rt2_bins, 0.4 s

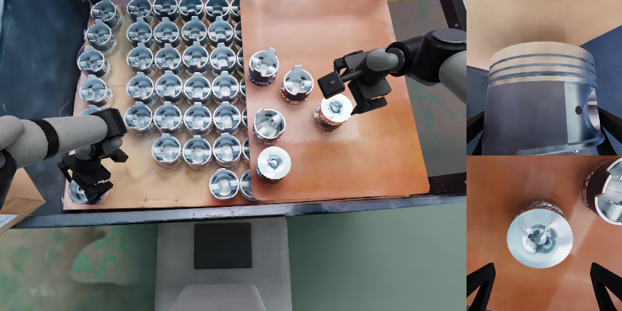R 452 -311 217, -4 6 -100, 95 32 -2, 89. L 250 358 89, -57 41 -71, -66 -74 11, 82. Camera 168 -23 810, 23 -2 -97, -2 -100 2

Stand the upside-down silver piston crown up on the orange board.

0 117 162 142 179 137 115 0 150 62 163 48 108 122 63
